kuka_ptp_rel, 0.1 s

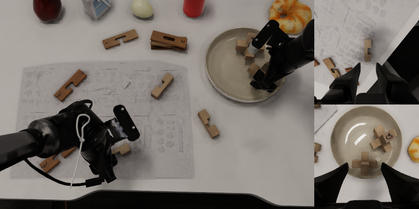R joints 6 115 -76 17 44 -58, 412 -225 67, 16 21 -96, 79 -61 0, 85. L joints -44 92 -41 3 41 16, 187 148 58, 0 0 -100, -85 -52 0, 38. Camera -1 26 859, 37 0 -93, 4 -100 1

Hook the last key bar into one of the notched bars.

R: PTP_REL {A1 1.04, A2 -0.60, A3 -1.01, A4 -2.03, A5 2.09, A6 -1.01}
R: GRIP(85.5)
L: GRIP(39.4)
